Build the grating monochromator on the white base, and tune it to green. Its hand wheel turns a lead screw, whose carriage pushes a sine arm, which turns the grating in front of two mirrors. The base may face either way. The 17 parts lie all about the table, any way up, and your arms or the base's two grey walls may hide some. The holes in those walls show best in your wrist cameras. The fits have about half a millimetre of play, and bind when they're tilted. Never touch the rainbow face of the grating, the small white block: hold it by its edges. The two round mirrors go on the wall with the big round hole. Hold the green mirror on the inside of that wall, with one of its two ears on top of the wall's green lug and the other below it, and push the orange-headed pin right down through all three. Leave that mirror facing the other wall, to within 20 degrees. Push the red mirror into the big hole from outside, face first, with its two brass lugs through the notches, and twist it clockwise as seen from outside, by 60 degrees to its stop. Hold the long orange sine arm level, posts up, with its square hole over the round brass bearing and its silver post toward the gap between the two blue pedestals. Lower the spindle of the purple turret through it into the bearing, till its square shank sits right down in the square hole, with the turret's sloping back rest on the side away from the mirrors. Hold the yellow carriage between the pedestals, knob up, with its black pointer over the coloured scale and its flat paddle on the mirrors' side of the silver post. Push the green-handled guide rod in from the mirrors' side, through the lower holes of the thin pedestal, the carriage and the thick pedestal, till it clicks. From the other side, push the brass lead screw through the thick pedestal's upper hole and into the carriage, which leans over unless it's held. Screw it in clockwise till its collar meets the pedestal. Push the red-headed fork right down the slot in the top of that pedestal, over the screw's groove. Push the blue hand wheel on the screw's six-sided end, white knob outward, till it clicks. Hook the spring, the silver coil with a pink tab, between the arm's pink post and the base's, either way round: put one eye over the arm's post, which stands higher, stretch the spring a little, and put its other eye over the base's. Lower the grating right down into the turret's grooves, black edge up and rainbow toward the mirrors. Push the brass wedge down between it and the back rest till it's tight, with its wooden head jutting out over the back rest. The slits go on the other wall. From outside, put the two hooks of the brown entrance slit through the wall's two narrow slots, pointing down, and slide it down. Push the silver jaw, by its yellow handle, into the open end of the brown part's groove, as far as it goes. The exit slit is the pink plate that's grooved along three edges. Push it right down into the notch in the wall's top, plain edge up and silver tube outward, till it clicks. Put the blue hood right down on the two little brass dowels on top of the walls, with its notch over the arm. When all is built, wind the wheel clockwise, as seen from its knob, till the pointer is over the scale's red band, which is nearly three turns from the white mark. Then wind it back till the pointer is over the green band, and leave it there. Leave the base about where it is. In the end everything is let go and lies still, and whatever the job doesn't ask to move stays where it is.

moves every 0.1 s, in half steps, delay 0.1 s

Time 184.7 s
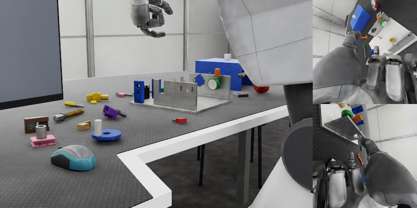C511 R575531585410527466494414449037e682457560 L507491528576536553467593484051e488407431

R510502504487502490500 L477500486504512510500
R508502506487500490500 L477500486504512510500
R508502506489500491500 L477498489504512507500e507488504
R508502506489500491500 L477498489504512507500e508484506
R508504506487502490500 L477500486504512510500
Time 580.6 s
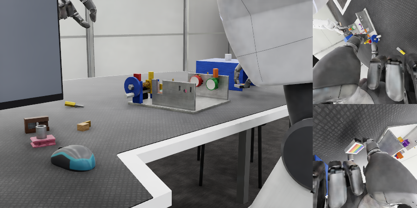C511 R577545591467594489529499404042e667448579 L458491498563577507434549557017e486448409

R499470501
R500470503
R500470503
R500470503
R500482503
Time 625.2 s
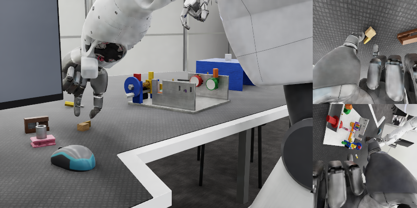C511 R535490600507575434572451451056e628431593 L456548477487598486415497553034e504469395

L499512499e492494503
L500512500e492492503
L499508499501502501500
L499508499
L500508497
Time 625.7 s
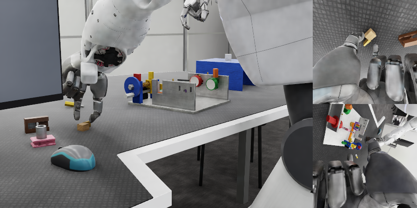C511 R535490600507575434572451451056e628431593 L455550477487598486416496554034e503469395

L500508500
L500508500
L500508500
L500508500e492494503
L500504500e490490504
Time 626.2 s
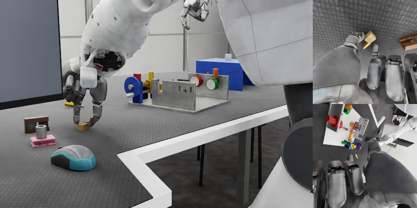C511 R535490600507575434572451451056e628431593 L455553477487598486416496554034e503470396

L497502497
L500508497
L500508500
L500508500
L500506500
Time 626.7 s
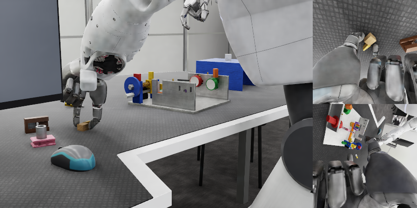C511 R535490600507575434572451451056e628431593 L455554476487598486416496554034e503470396

hold
Le493494501
Le493492501
hold
hold
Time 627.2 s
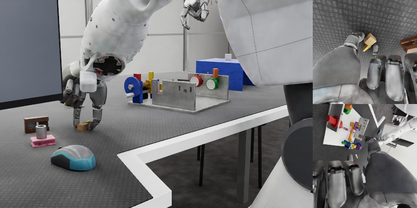C511 R535490600507575434572451451056e628431593 L455555476487598487416496554034e502469396

hold
hold
L500500500500500500473
L500498500500500500473
L500498500500500500491
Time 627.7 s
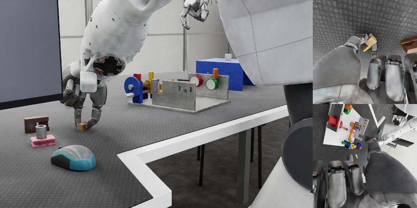C511 R535490600507575434572451451056e628431593 L455555476487598486416496554017e502469396

L500500500500500500494
L500500500500500500494
L500500500500500500494
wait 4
R500498500500500500473 L500488500
R500496500500500500473 L500476500
R501496501500500500490 L499472499
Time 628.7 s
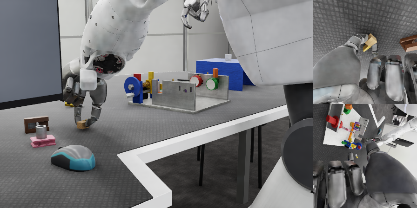C511 R535489600507575434572451451035e628431593 L455553477487598487416496554016e501468396

R501496501 L500472497
R500496500 L500472497
Re492484497 L500482500
Re492482497 L500482500
L501476499
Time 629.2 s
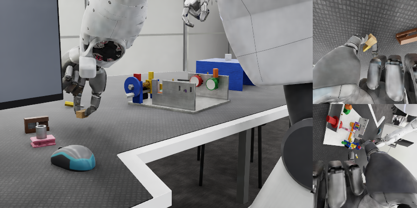C511 R535489600507575434572451451029e628429592 L455546477487598487416496554016e500462395

L500474497
L499478499
L499480499
L500480500
L500486500
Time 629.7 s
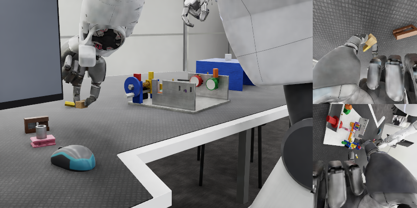C511 R535489600507575434572451451029e627429592 L455540476487598487416496554016e498455395

Re492486497 L499488499
Re490484496 L501486499
L500486500
L499488499e497486500
L500490500
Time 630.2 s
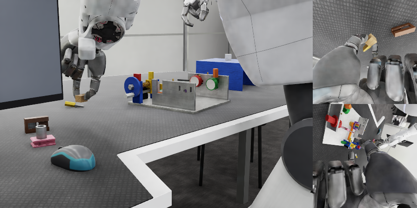C511 R534488600507575434573451451029e626427592 L455536477486598487416496554016e496449395

L503494497
L500492500
L500492500
L500492500
Re492488497 L500492497
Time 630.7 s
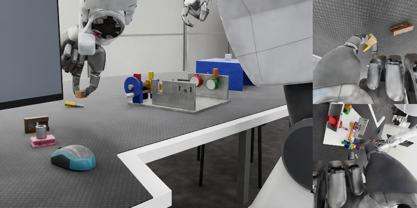C511 R535489600507575434572451451029e626426592 L455534477487598487416496554016e495445396

Re490486496 L501494499
L500494500e500494500
L500494500
L500492500
L500492500
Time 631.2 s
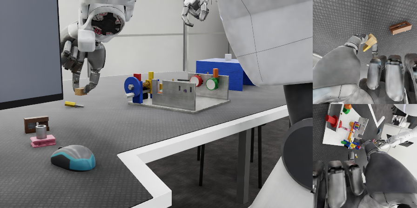C511 R535489600507575434572451451029e626425591 L455533476487598486416496554016e494440397

L500492500
L500492500
L500496500
hold
hold
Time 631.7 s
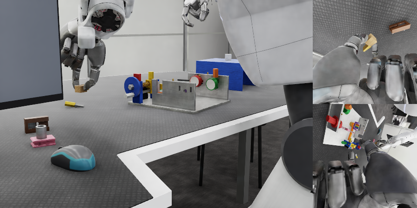C511 R535489600507575434572451451029e625425591 L455531476487598486416496554016e493437398

hold
L503502500e501504499
L511504503501498493490e501506499
L521506507506494486490e503508497
L534508511509490480490e504510496
L545508517511488475490e503512494
L555508521513488468490e504516493
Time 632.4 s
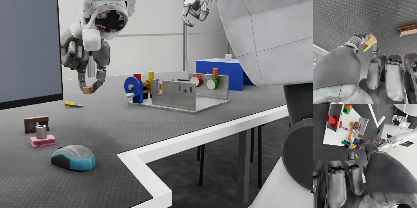C511 R535489600507575434572451451029e625425591 L461532478499600491413504549016e493439398

L564504530517486463490e506520494
L571498537520486458490e506522494
L576490546523486455490e506524494
L580482553524484453490e504526496
L582472560526484449490e504528499
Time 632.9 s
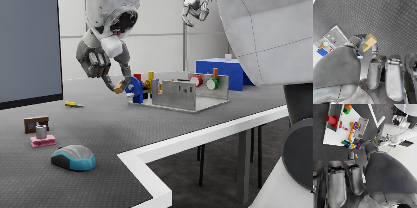C511 R535489600507575434572451451029e625425591 L479532488537592510413530540016e495444396

L583462564527484448490e503530500
L583450567527486445490e501530501
L578440567528488444490e501532504
L572428567530488445490e500530506
L566422564528488444490e499530507
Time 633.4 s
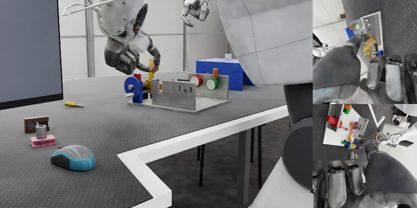C511 R535489600507575434572451451029e625425591 L500518505573557538432561540016e495452397

L556418560527490445490e499530510
L549414555526492446490e497528511
L541414550524492448490e496526513
L532414544524492451490e496524513
L524418538521494453490e496522516
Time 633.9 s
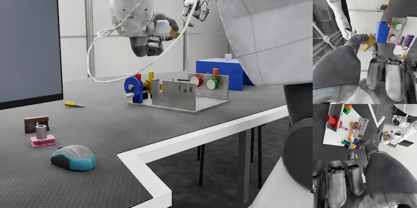C511 R535489600507575434572451451029e625425591 L513496519584504553464577552016e495459399

L518426533520496458490e496520516
L514434528516496462490e494518514
L508442523513496468490e496516513
L506452517511498472490e497512511
L504462513509498477490e496510510
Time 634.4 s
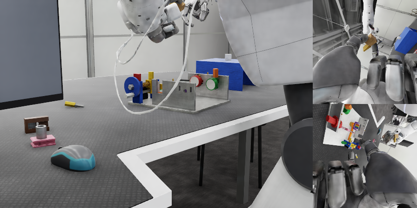C511 R535489600507575434572451451029e625425591 L516479526576466555489578562016e494464403

L503472508506498483490e497508508
L500486506504500490490e499504504
L500494503e499502504
hold
hold
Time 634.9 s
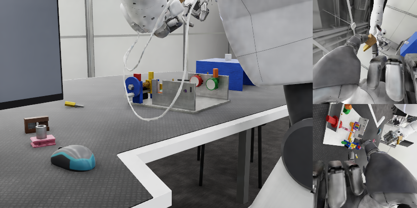C511 R535489600507575434572451451029e625425591 L516474528572456554497576565016e493465404

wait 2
L501498501500500497490e500502500
L499492504503498492490e500506503
L493486507503496483490e501510504
L489482511504494473490e501516507
L482478515506492466490e503522511
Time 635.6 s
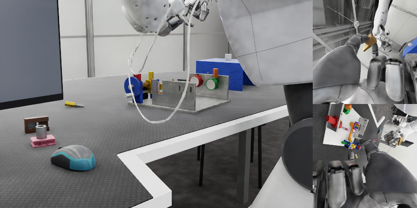C511 R535489600507575434572451451029e625425591 L515471529566448554503574567016e493467405

L474476517507490459490e503526514
L467478518509490452490e504530516
L463482520509488449490e507534518
L458488520507486445490e508536520
L450498521507486439490e510536521
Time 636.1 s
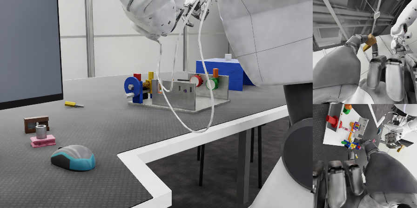C511 R535489600507575434572451451029e625425591 L507466534533423555526563573016e494474409

L448508521506486438490e511538523
L446520520503484435490e514538523
L448532518502484434490e515538521
L455546520500486435490e515538524
L460556520497486435490e517536526
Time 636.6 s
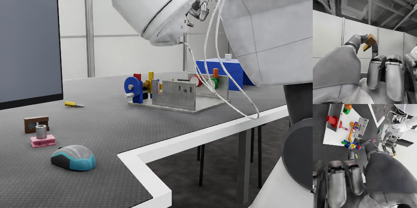C511 R535489600507575434572451451029e625425591 L492471539475419552545538581016e498484415

L467564518496488436490e518534524
L479572518495490438490e520534523
L489574517493490442490e520532523
L497572517493492448490e518528521
L504570516493494450490e517524520
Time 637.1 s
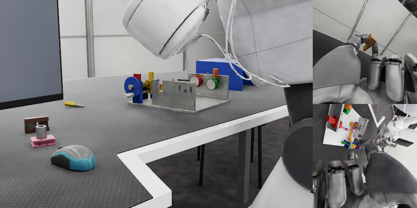C511 R535489600507575434572451451029e625425591 L485489544430450550551514585016e503493421

L513564513493494456490e515520518
L516556510493496465490e514518514
L514544509494498472490e513514510
L513532507496498479490e508510509
L508518503497500486490e506506506
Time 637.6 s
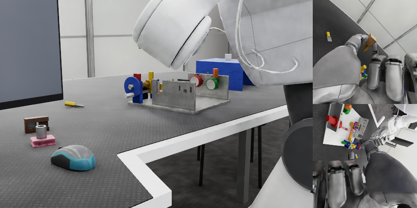C511 R535489600507575434572451451029e625425591 L488504547415480549550501587016e506497425

L504506501e503502500
hold
hold
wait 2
R490500496503498500500e492498500
R466506483510494504500e479496499
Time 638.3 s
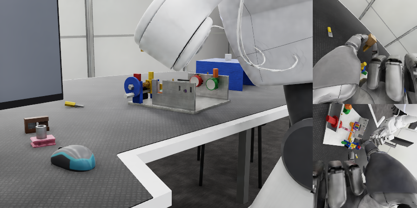C511 R534489600507575435572451451029e624424591 L489506547415484549550500587016e507498425

R434512464518492510500e463492497
R408516445525490514500e448490496
R390516423528488520500e438488491
R383512402527486524500e429490488
R387508386524488524500e427492483
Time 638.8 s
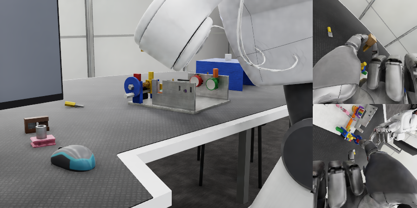C511 R512491585500588452582472450029e613422590 L489506547415484550550500586016e507498425

R399506378518490524500e429494480
R416504378513492524500e434496479
R434500388507494521500e445498479
R455498412503496517500e459500484
R476500448501498510500e476500490
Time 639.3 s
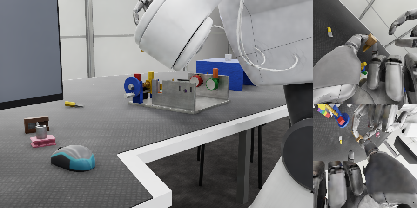C511 R490492554484591463589498454029e597421585 L489506547415484550550500586016e507498425

R493502482e490500496
hold
hold
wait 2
R500508497
R497516494501502499500
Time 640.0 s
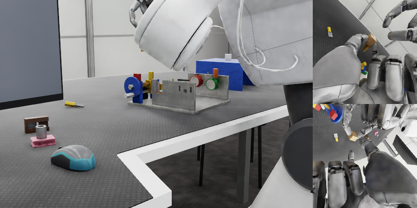C511 R488492550481591463589500455029e594421584 L489506547415484550550500586016e507498425

R499518493
R499516496
R499514496
R499512496
R499512496
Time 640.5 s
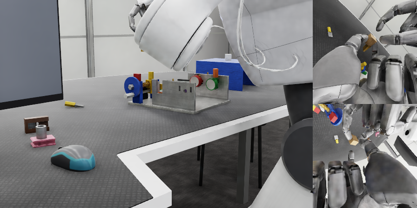C511 R488496548481591464589500454029e592422583 L489506547415484550550500586016e507498425

R499510499
R499510499500502500500
R500508497
R500508497
R499508499
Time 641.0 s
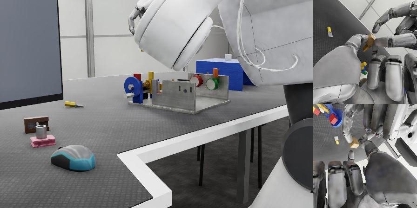C511 R488498547481591464588500453029e591424583 L489506547415484550550500586016e507498425

R497508497
R499506496
R500506497
R499506499
R499506499
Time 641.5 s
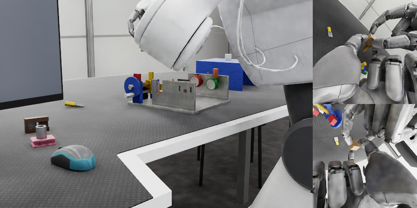C511 R487500547481591464588500453029e590424583 L489506547415484550550500586016e507498425

R499506499
R499508499
R499508499
R499506499
hold
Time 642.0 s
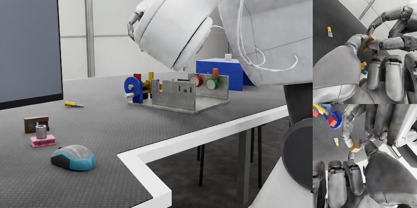C511 R487502546481591464588500453029e589425583 L489506547415484550550500586016e507498425

hold
hold
hold
R500500500501500499475
R500500500501500499475
R500500500500500500495
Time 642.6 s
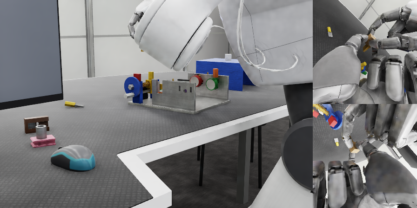C511 R487502546481592464588500453014e589425583 L489506547415484550550500586016e507498425

R500500500500500500495
R500500500500500500495
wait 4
L500500500499500501520
L500500500500500500520
L500502500500500500514
hold
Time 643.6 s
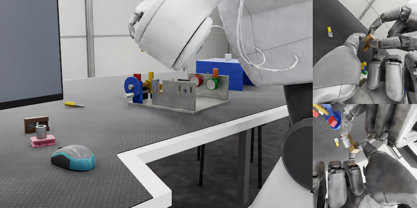C511 R487502546482592464588500453014e589425583 L489506547415484550550500586029e507498425

hold
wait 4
L507500496
L513502493
L514504492
L511502492
